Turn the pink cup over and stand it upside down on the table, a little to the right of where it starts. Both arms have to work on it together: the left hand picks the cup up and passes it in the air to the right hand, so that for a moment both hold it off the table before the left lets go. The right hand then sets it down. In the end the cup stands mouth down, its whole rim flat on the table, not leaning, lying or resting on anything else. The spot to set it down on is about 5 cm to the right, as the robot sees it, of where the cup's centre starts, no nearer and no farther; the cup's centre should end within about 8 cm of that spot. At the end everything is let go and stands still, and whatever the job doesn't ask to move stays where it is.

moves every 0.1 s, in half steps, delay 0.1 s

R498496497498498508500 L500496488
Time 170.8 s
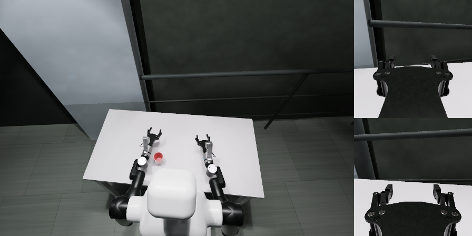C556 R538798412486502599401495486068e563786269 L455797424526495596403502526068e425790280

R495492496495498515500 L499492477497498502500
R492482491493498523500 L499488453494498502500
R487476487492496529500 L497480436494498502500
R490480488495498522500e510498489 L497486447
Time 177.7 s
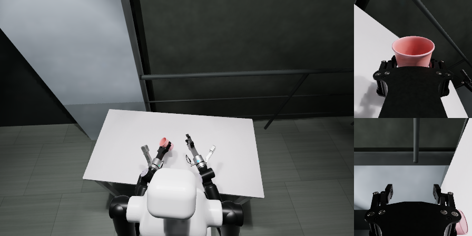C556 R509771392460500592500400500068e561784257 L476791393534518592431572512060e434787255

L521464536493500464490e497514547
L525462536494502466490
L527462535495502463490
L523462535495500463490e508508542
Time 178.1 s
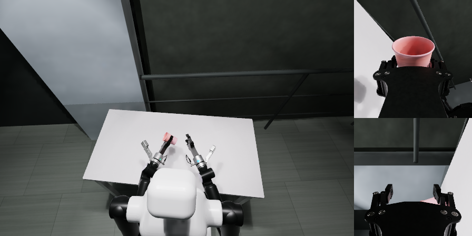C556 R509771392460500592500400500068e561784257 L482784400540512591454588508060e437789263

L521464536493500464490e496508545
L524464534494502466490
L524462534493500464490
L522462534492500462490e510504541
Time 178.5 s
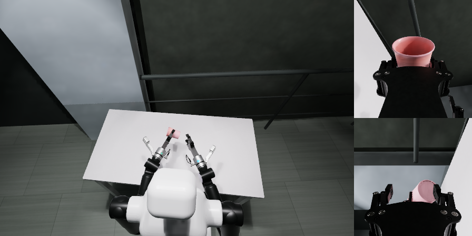C556 R509771392460500592500400500068e561784257 L487776407543505590480598504060e440790271

L517468527495500470490e484504539
L513480520497502481490
L508490509498502489490
L500496504e493500507
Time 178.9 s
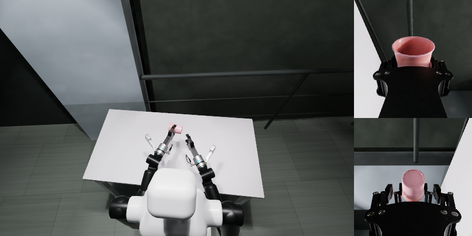C556 R509771392460500592500400500068e561784257 L490771411544500590499600500060e441791277

Le491500504
hold
hold
hold
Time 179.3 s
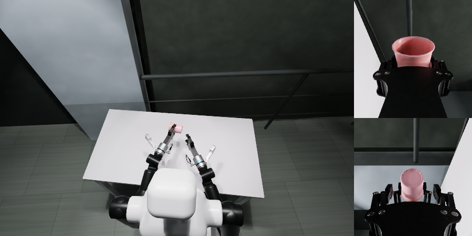C556 R509771392460500592500400500068e561785258 L490770412544500590500600500060e440791278

R486498516
R474498533
R463496550 Le462502510
R459496558e493510574 Le451500512
R467494545e507504562
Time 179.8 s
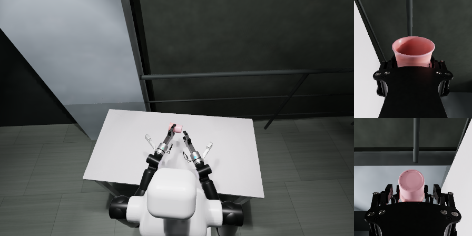C556 R504770400460500592501400500068e558786265 L490771412544500590501600500060e437791278

R472494537
R471498540
R475498531 Le460498512
R484498520e515496535 Le456498514
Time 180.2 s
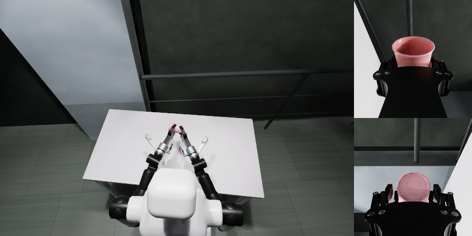C556 R498770407460500592501400500068e557787276 L490770412544500590500600500060e435791279

R494500509499500498476e522496524
R498500504501500497476
R498500501500500500484
R498498501500500500489
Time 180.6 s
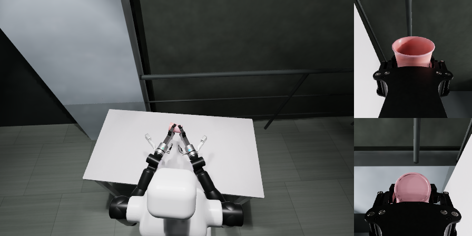C556 R497770409460500592500400501056e559787279 L490770412544500590500600500060e431791280

R500498500500500500489
R500498500500500500489
hold
hold
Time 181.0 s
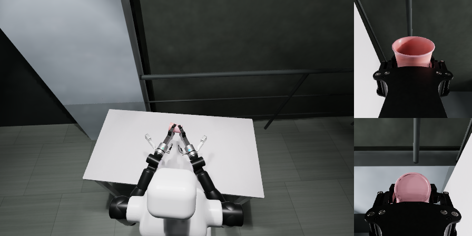C556 R497770409460501592500400501056e559787279 L490770412544500590500600500060e430791281

hold
hold
L502502499500500500514
L502500499500500500508
L502500499500500500506
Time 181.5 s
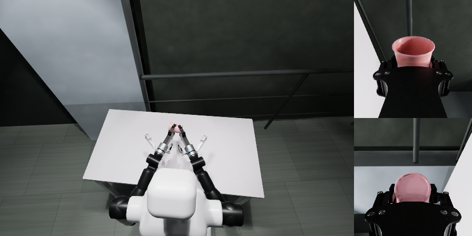C556 R497770409460501592500400501056e559787279 L490770412544500590500600500063e430791281

hold
hold
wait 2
L486500483
L476500463
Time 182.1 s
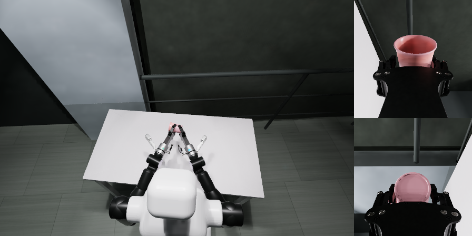C556 R497770409460500592500400500056e559787280 L490770411544500590500600500067e430791279

R498502497501498494490 L461502451
R495504492502496489490e534494512 L452504448
R491504489501496487490e537492514 L449504450
R486506483503494482490 L441500471
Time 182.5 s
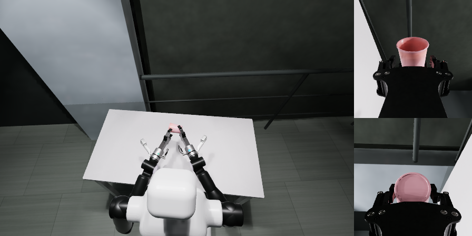C556 R497770408459502591496400500056e562786280 L482771402544500590501600500067e424789270

R482506476504492476490 L431496492
R479510475502490477490 L428494503
R478510474502490477490 L432482513
R479512471503490475490 L436472522
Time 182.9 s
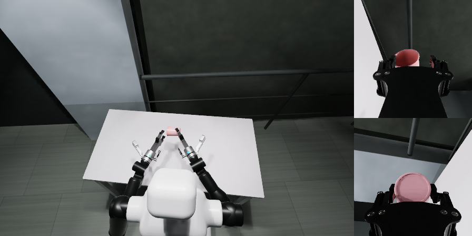C556 R493772404455507589480402497056e568785281 L469770400545500590501600499067e417787266

R480510472504490476490 L441466526
R477514467504490473490 L446462520
R472520463504488466490 L450458515
R470522460503486465490 L464462511
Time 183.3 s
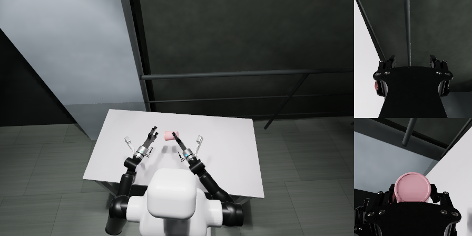C556 R489775398451514586461408493056e572783282 L458764403544501590501600499067e412786269

R472520461503486465490 L478472507
R472522461506486465490 L491486501
R471524462506486465490 L497494499
R472530463503488465490 L500498500
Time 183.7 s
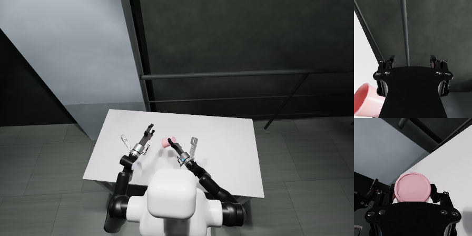C556 R484780390448525582439422486056e576781285 L454760404544500590500600500067e410786271

R473528465503488465490
R476530466504486466490
R477530467504486466490
R479536471505486463490
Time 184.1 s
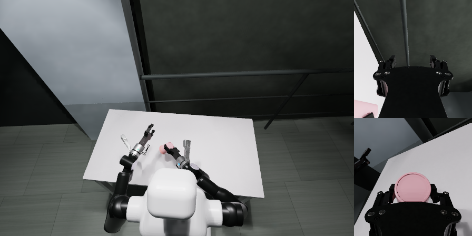C556 R479787383449537578423441478056e577780288 L454760404544500590500600500067e410786271

R477536472506486465490
R479540475504488466490e485502517
R480544477503488465490e482504516
R483546480503486465490
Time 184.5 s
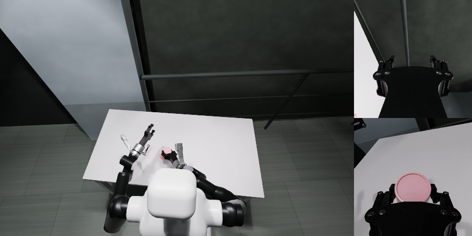C556 R475795378453547575412464468056e576779293 L454760404544500590500600500067e410786271

R488546484503486467490
R493528493501494480490
R495524496503494482490
R495528496503492479490
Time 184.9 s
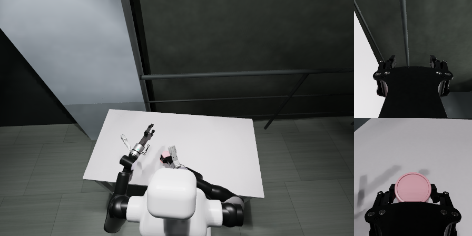C556 R473803375458555572410482461056e573779296 L454759404544500590500600500067e410786271

R497528495503494479490
R496518498503496486490
R496516498501496490490
R499516498501496490490
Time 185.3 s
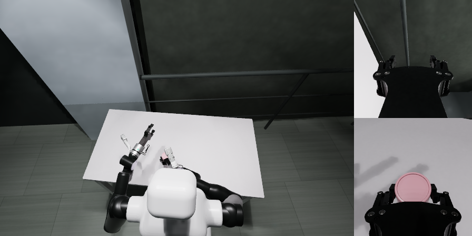C556 R473807375462558572410494457056e572779299 L454759404544500590500600500067e410786271

R499516498502496492490
R499516498502498492490
R499512498501498494490
R497508499
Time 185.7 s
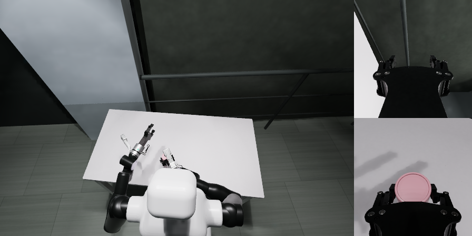C556 R473810375464560572410499456056e571779300 L454759404544500590500600500067e410786271

R500510500
R500510500
R499506498
hold
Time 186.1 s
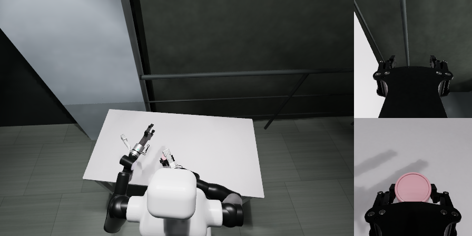C556 R473811375464560572411500455056e571779300 L454759404544500590500600500067e410786271

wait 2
R499504498
R500508500
R500506500497500499514
R502504499499500498512
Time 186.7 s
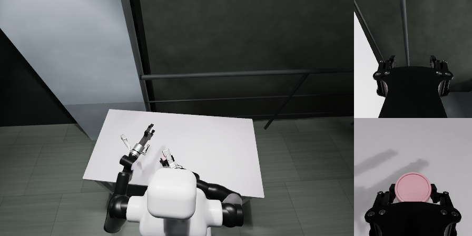C556 R473812375464560571411500455057e571779300 L454759404544500590500600500067e410786271

R500500500500500500509
hold
hold
hold
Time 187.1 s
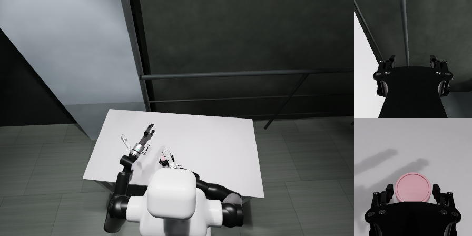C556 R473812374464560571411500455066e571779300 L454759404544500590500600500067e410786271

hold
R505486492
R507472486
R514440474510500505500
R519418464518500510500
R515436464519500511500
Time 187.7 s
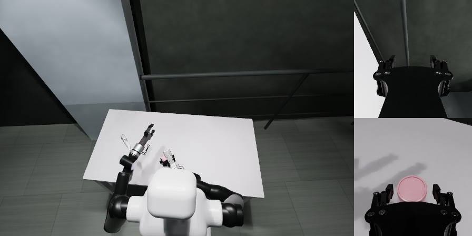C556 R475803371463556574411500455066e574778298 L454759404544500590500600500067e410786271

R510458475519500511500
R504484483510498505500
R501498490e503502486
Re498504489
